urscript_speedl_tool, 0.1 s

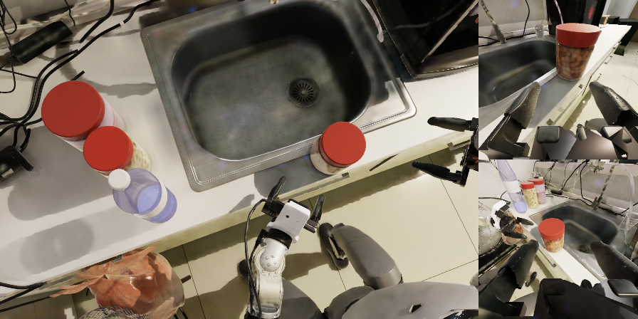R 341 657 195, -87 34 36, 39 1 92, 77. L 129 775 127, 45 26 85, 88 -1 -47, 77. Camera 841, 0 97 24, 100 0 0

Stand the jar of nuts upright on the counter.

speedl(in_tool([0.000, 0.000, 0.000, 0.00, 0.00, 0.00]), a=5) # right
rq_move(1) # right
speedl(in_tool([0.003, -0.002, -0.002, 0.00, 0.00, 0.00]), a=5) # left
rq_move(0) # left
